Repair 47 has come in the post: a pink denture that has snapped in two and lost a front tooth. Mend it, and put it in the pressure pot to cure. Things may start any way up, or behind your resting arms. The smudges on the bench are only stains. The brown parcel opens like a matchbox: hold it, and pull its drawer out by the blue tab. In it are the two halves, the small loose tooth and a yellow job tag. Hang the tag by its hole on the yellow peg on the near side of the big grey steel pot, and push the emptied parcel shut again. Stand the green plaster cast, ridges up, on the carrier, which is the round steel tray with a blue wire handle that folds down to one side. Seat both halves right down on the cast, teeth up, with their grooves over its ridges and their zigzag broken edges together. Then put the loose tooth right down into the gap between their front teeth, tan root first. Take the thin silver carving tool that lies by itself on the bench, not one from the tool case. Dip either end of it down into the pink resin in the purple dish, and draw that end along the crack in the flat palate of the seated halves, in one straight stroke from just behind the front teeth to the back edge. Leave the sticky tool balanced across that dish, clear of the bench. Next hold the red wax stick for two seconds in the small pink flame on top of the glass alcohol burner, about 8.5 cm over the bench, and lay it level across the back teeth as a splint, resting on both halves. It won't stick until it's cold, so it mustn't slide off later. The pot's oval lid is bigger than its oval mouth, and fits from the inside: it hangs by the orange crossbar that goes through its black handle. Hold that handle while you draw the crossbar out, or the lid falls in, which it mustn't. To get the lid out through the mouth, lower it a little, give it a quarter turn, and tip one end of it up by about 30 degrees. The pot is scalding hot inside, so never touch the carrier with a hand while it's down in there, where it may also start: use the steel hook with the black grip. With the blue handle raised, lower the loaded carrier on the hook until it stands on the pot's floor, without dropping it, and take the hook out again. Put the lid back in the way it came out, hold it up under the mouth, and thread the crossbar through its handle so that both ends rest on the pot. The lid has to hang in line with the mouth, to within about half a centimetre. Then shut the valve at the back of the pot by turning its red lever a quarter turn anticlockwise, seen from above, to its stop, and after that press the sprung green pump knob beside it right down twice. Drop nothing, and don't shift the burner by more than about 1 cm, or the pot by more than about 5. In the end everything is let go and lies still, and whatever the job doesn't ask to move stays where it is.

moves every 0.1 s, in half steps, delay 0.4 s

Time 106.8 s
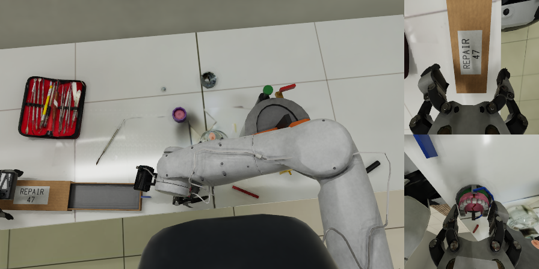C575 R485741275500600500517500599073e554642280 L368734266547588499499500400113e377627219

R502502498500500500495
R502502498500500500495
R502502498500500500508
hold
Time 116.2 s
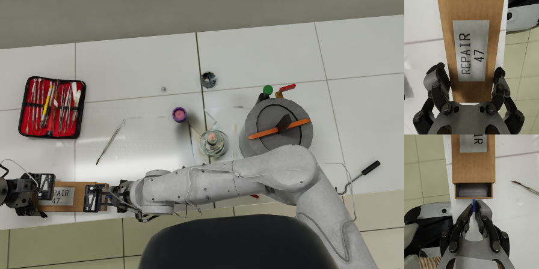C575 R431742265433575500501500600005e546666272 L386742266541591499501499400098e375626214

R486500501 L504500500
R488500503 L506502501
R490500503 L506502501
R494500501e499512494 L504500500e503494512
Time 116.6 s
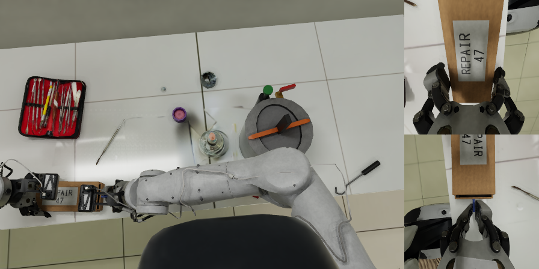C575 R427742265433574501501500600005e543666270 L388743266541591500501499400098e376625215

R496498502e503512494 L504500500e503492510
L506498501
L506498501
L506498501
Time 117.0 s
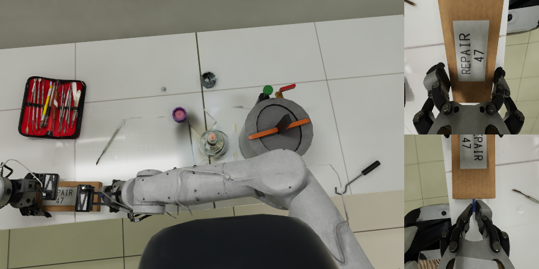C575 R426742266433575501500500600005e542667270 L388743266541591500501499400098e376625215

L508500501
L508500501
L506498501
R498498502502500500521 L506498501500500498517
R498498502502500500521 L508498499500500498517
R498498502500500500516 L506500499500500498513
hold
